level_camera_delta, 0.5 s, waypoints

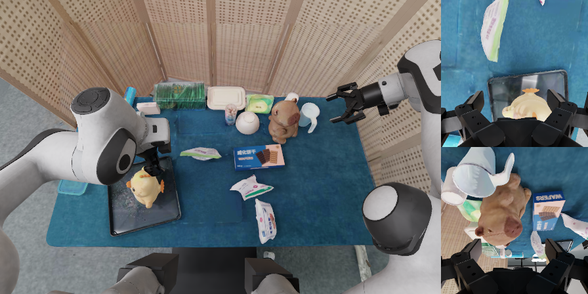R 414 646 398, -70 72 2, -4 -1 -100, 85. L -193 628 204, 11 99 0, 16 -2 -99, 85. Camera 880, 1 93 36, 100 -1 0

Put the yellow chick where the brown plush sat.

R501501502500500499501 L420509440500494512500
